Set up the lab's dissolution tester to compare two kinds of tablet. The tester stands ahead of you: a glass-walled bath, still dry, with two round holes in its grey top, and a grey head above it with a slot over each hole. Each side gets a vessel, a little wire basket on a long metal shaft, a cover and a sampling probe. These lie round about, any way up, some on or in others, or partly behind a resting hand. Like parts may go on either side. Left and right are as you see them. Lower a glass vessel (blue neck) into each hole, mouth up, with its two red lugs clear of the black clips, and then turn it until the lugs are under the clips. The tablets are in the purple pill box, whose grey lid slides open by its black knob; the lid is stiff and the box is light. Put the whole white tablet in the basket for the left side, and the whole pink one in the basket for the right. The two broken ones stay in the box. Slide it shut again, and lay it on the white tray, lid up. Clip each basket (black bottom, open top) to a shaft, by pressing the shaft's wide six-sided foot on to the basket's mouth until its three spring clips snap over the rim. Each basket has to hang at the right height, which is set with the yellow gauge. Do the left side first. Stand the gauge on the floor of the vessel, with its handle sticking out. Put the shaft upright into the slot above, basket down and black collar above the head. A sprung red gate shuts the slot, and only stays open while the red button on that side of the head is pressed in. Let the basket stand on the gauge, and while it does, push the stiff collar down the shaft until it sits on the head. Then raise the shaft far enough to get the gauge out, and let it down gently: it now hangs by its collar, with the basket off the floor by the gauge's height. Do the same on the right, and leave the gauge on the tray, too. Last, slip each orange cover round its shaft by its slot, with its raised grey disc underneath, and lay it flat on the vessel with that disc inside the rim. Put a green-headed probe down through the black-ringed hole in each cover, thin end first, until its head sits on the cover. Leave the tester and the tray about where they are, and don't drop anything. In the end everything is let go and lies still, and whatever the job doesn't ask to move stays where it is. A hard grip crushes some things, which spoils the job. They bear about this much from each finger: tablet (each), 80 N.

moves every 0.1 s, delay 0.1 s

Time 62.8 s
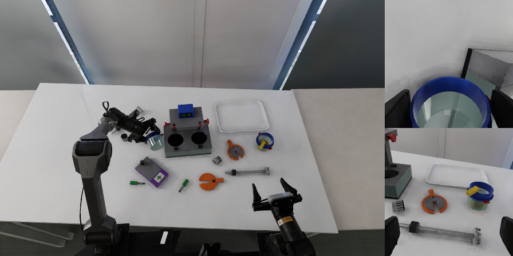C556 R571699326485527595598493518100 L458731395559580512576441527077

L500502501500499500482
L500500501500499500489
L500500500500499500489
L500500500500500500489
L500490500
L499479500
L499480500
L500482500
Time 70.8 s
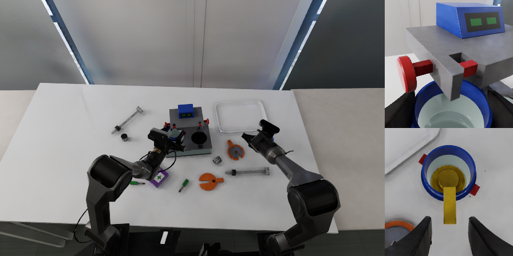C556 R577715371529587540581500442036 L484706389540516590592497460069

L501499498
L501499499
hold
hold
hold
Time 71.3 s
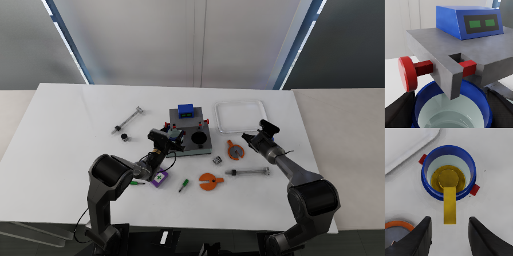C556 R577715371529587540581500442036 L484706388540514590591497460069

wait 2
L501503499
L501505498499501500490
L501507498
L501507498498500501490
L500506497
L498506497498500501490
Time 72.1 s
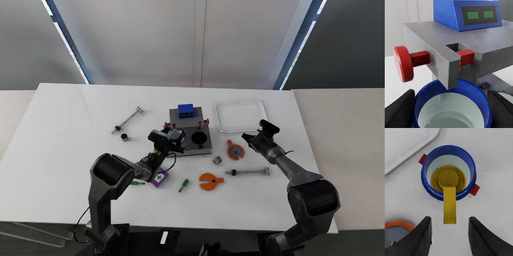C556 R577715371529587540581500442036 L485707388541515590591498458069

L497507497
L498507498
L499507499498499501490
L500509500
L499511501497499501490
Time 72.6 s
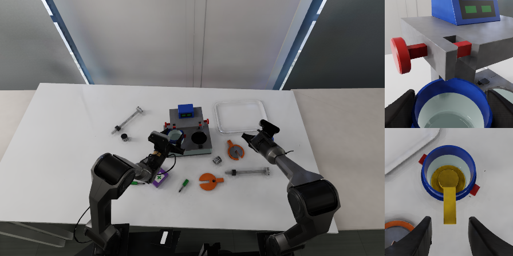C556 R577715371529587540581500442036 L484709387542516590591498458069

L500513502496499502490
L500513502496499502490
L500512501496500502490
L500511500496500501490
L500509500497500501490
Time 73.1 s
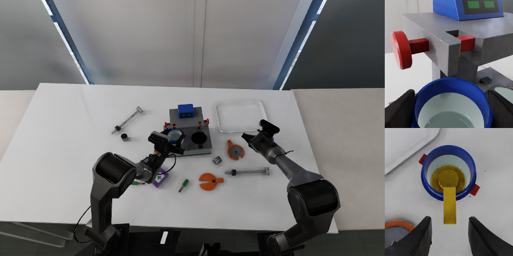C556 R577715371529587540581500442036 L484710387541517590591498459069

L500506500
L500505501
L500505500
L500504500
L500503500
